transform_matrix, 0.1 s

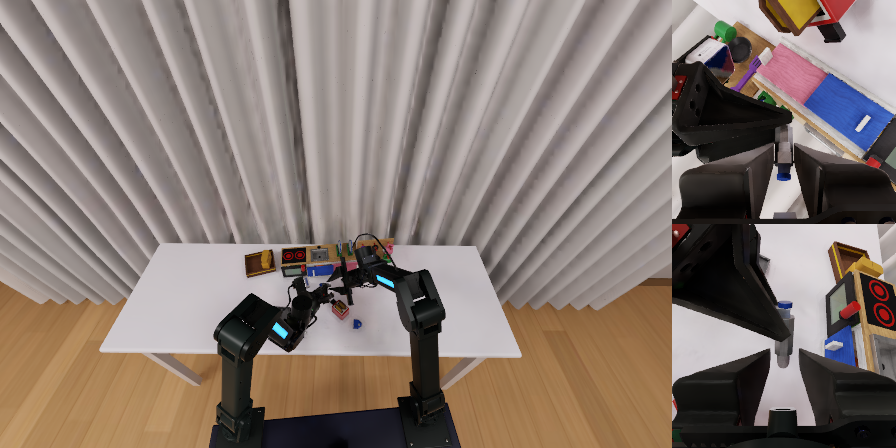R 406 -10 124, 15 77 -62, 93 10 35, 23. L 392 11 136, 84 -44 -31, 16 75 -64, 14. Camera -112 -5 1016, 68 -4 -73, -6 -100 0
right matrix: -0.332 0.931 0.151 0.406 0.634 0.102 0.766 -0.010 0.698 0.350 -0.624 0.124; gripper: 0.023
left matrix: -0.514 0.157 0.843 0.392 -0.489 0.754 -0.439 0.011 -0.705 -0.638 -0.311 0.136; gripper: 0.014

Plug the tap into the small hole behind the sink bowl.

right matrix: -0.332 0.932 0.148 0.405 0.632 0.103 0.768 -0.015 0.700 0.349 -0.623 0.128; gripper: 0.029
left matrix: -0.514 0.158 0.843 0.392 -0.488 0.754 -0.439 0.011 -0.705 -0.637 -0.311 0.136; gripper: 0.003
